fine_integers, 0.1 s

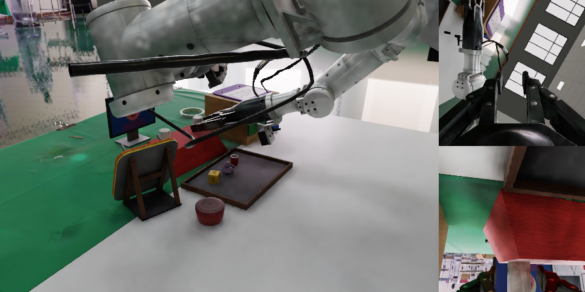R 567 -79 82, 92 16 -35, -17 99 -1, 56. L 350 138 341, 27 -94 -19, 47 -4 88, 30. Camera -96 820 501, 50 -76 -40, -84 -55 0
56665,-7901,8158,-1683,19267,1086,5615,35043,13834,34132,16424,6410,-1295,2977

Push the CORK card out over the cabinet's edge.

56561,-7750,8275,-1656,19253,1202,5758,35043,13834,34132,16424,6410,-1295,2982
